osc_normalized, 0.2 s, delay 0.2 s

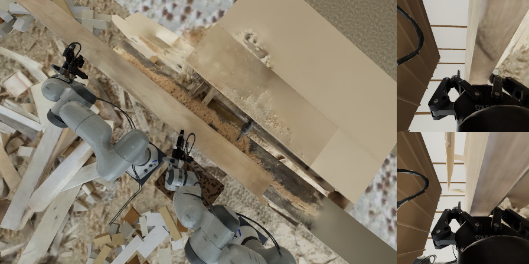R 253 297 37, 89 46 -3, -2 -1 -100, 76. L 249 1187 37, 93 37 -2, -1 -2 -100, 76. Camera 196 127 1094, 11 9 -99, 63 -78 0

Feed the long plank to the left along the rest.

[-0.001, -0.024, -0.012, 0.000, 0.000, 0.000, -0.71, -0.001, -0.014, -0.015, 0.001, 0.001, -0.008, -0.72]
